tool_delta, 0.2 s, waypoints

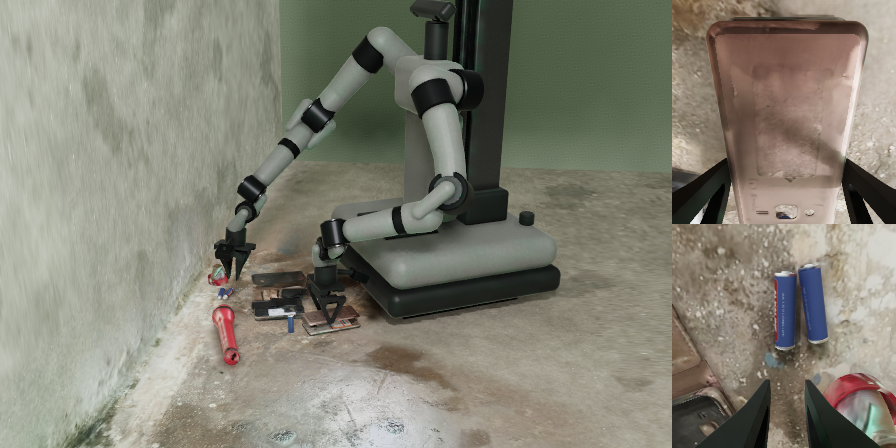R -285 840 1886, -9 99 -12, -98 -7 20, 21. L -25 844 1663, 0 100 -1, 35 -1 -94, 68. Camera 882, 0 34 94, 100 0 0

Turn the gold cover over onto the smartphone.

R500500500500500500501 L501498501501500500489
